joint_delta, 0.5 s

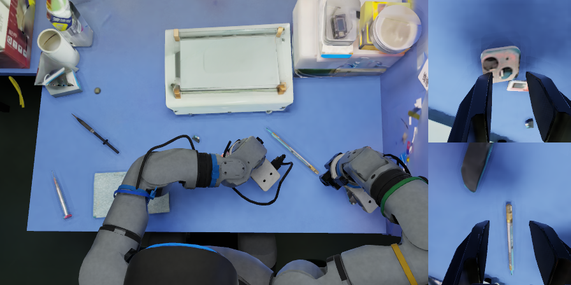R joints -104 -84 129 -15 -99 -39 -16, 201 -259 71, 2 3 -100, -70 72 1, 37. L joints -79 1 -91 19 14 46 -77, 236 -62 24, 8 8 -99, -73 68 0, 29. Camera 126 -28 852, 17 3 -98, 3 -100 -2

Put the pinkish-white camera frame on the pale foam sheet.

R500500500500500500500501 L462485480542435455531522
